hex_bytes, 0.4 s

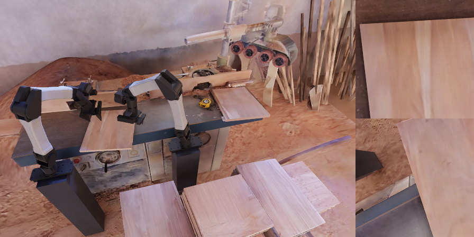R -255 857 874, -7 99 -12, -97 -4 22, 74. L -517 859 891, 15 93 33, 99 -15 -3, 74. Camera 927, 0 69 72, 100 0 0

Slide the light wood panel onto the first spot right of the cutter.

7F07F583C8088028060417D67C281E8427E7796047
